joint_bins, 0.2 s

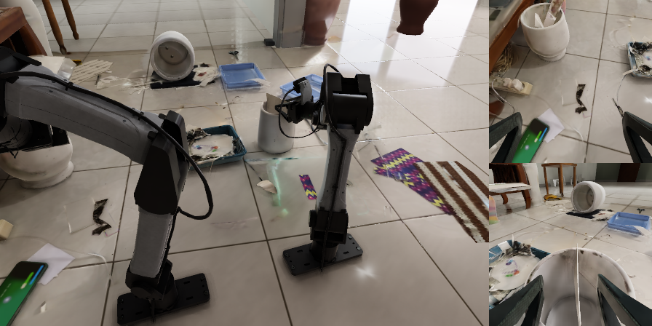R joints -26 107 58 34 -55 -12, 482 -283 181, 86 49 -15, 50 -87 0, 54. L joints 69 73 98 -86 42 51, 190 377 356, 76 9 -65, 11 -99 -2, 98. Camera -404 137 684, 75 -24 -61, -30 -95 0

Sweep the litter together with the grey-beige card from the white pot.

128 127 129 124 129 127 139 128 128 128 128 128 128 255
